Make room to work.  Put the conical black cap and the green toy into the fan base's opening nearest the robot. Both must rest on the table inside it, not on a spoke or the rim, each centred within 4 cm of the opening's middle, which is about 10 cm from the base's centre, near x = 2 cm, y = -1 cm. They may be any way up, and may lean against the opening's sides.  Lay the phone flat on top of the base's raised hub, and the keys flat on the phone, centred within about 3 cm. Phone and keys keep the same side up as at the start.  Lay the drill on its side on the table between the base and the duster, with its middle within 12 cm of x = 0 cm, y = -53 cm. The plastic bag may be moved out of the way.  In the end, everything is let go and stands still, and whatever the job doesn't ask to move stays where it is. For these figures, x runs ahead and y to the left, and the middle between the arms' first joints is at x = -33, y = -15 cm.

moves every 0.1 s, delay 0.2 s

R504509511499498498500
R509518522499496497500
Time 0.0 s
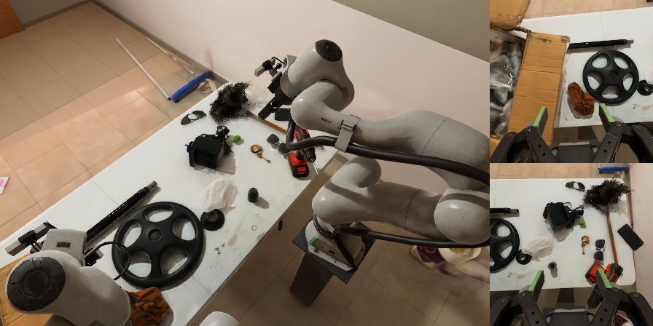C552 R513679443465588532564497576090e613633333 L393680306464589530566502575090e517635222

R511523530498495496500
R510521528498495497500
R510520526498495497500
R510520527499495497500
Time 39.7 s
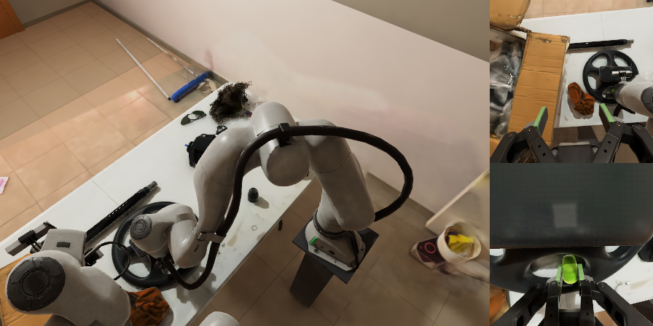C552 R434774350511599512566484573029e512632367 L393680306464589530566502575090e517635222

R500504500499500500514
R499501500500500500506
R499500500500500500506
hold
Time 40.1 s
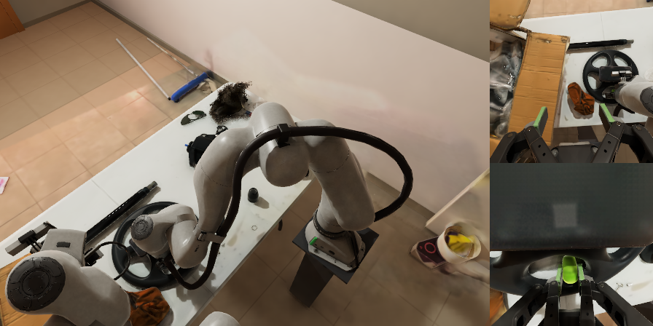C552 R434775350511599511566484573034e512632367 L393680306464589530566502575090e517635222

hold
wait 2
R498486498
R496471497
R501461499
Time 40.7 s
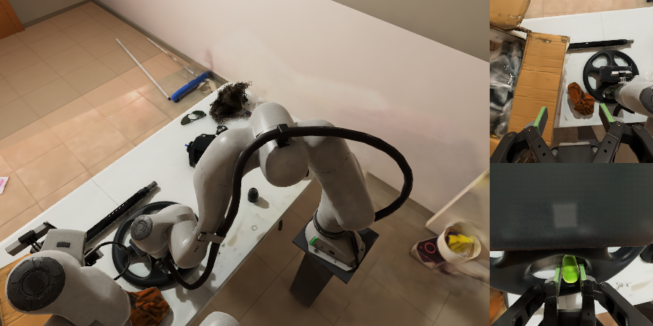C552 R434774350511599512566484573034e514630368 L393680306464589530566502575090e517635222

R506464502
R515478512
R522486519
R528492523
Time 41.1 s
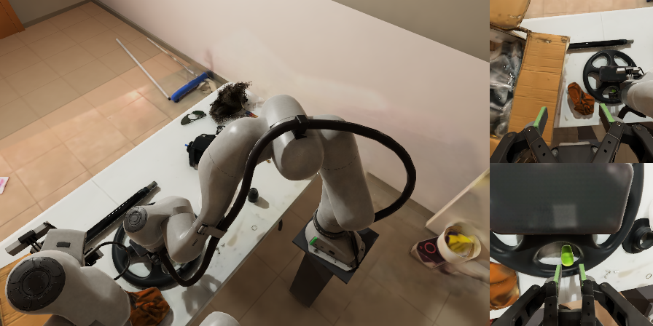C552 R436759353511599512566484573034e522624369 L393680306464589530566502575090e517635222

R527494522
R526496523
R526496524
R526496524498499501531
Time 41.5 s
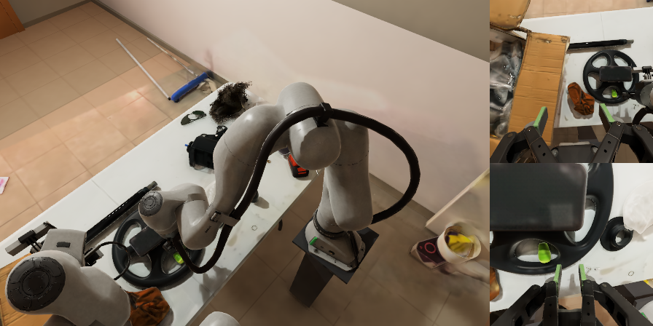C552 R446757362511599512566484573034e530618371 L393680306464589530566502575090e517635222

R526497522497498501531
R526498523497497501529
R526498523497497501519
R526497523496497502510
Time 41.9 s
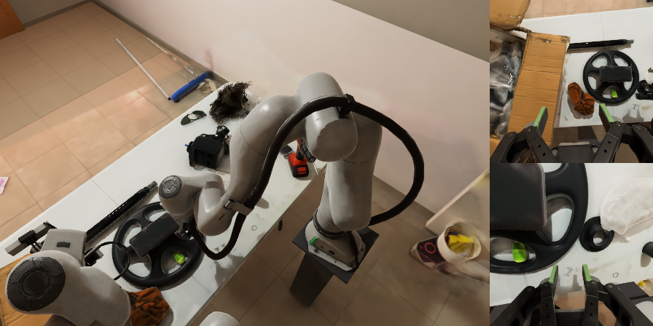C552 R457756374510599509564486576061e540614373 L393680306464589530566502575090e517635222

R526498523496497502500
R526499524497498501500
R526499523497498501500
R526498523497497502500
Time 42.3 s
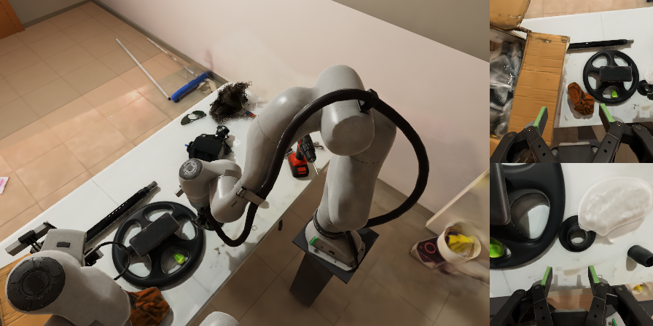C552 R468755384508600505561491579066e549611375 L393680306464589530566502575090e517635222

R526498523497497502500
R526498523497497501500
R525498523497497501500
R525498524497498502500
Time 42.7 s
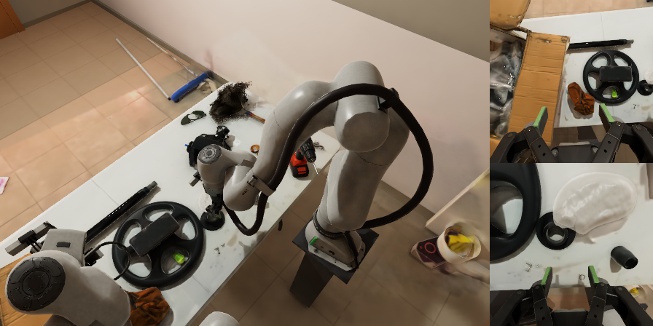C552 R478755394507600502558495582066e558609375 L393680306464589530566502575090e517635222

R526499523497498502500
R526500523497497501500
R525501523497497501500
R523502521
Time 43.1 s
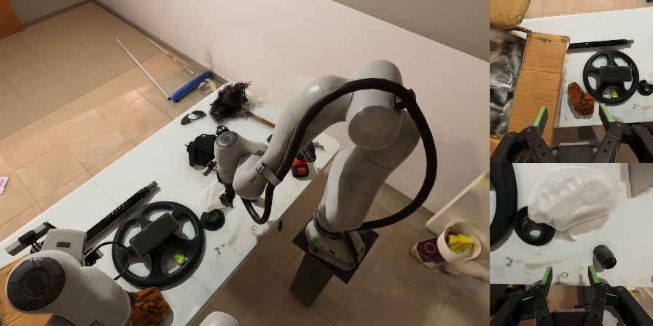C552 R488754403505600499555498583066e564608376 L393680306464589530566502575090e517635222

R520503518
R516503514
R509501508
R507501506
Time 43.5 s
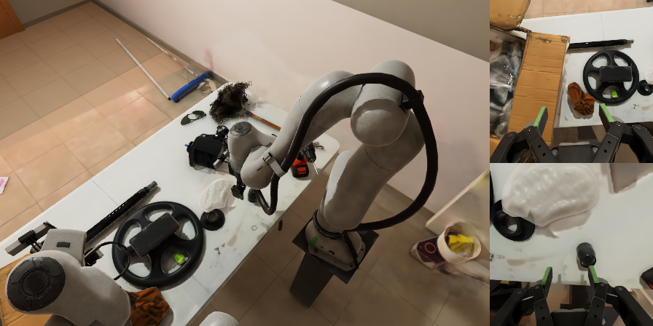C552 R496756411504600497554500584066e568608376 L393680306464589530566502575090e517635222

R507501506
R509502508
R507502506
R506501504
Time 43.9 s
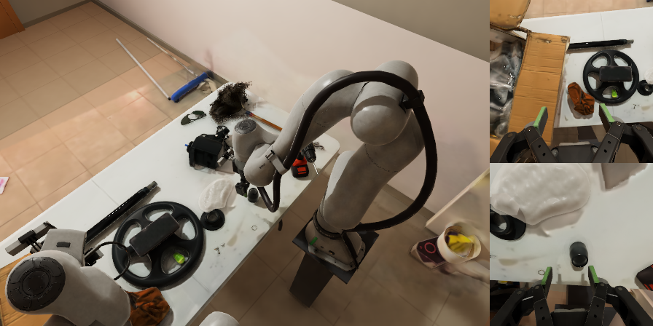C552 R499756414504600497554500584066e569608377 L393680306464589530566502575090e517635222

R506501505
R506501506
R506501505
R504501502
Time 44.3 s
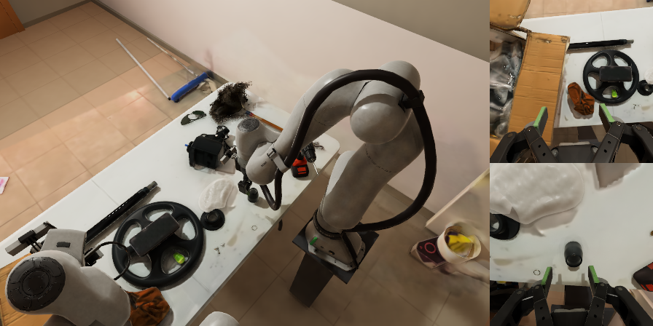C552 R501757416504600497554500584066e569608377 L393680306464589530566502575090e517635222

hold
hold
hold
hold
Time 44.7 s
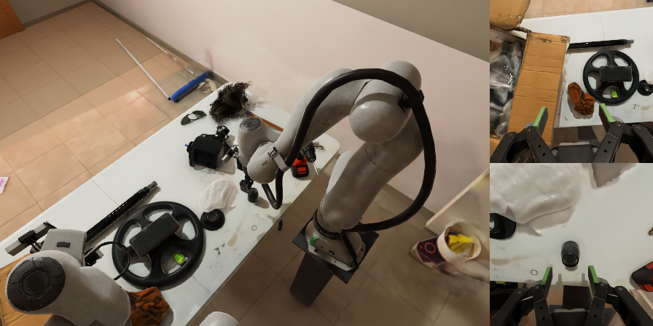C552 R502757416504600497554500584066e569608377 L393680306464589530566502575090e517635222

hold
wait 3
R500510500
R501517500
R500517500
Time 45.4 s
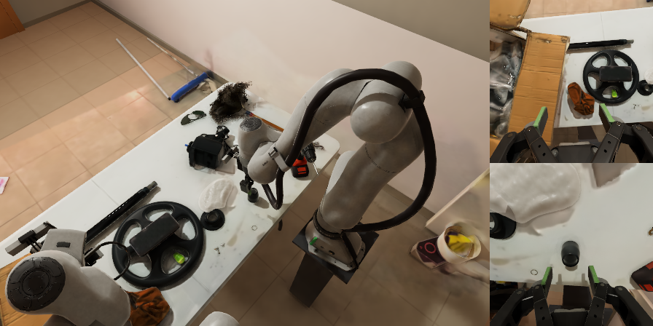C552 R502757416504600497554500584066e568608378 L393680306464589530566502575090e517635222

R499513500
R498509500
R499512500
R499507500
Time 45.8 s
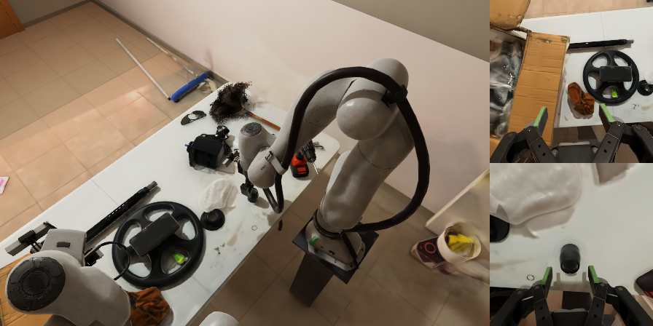C552 R502763416504600497554500584066e562609380 L393680306464589530566502575090e517635222

R499505500
R499505500
R499508500
R499509500
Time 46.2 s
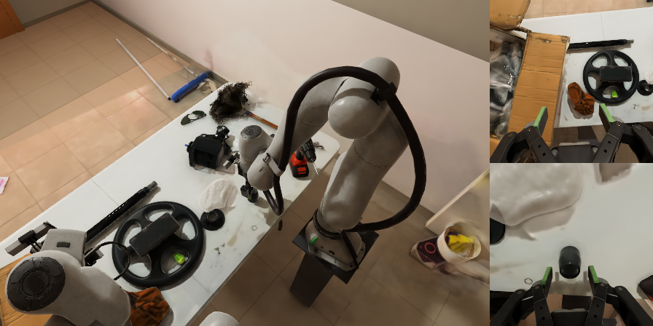C552 R502767416504600497554500584066e558609382 L393680306464589530566502575090e517635222

R498507500
R498504500499500500460
R499502500499500500460
R499501500500500500460
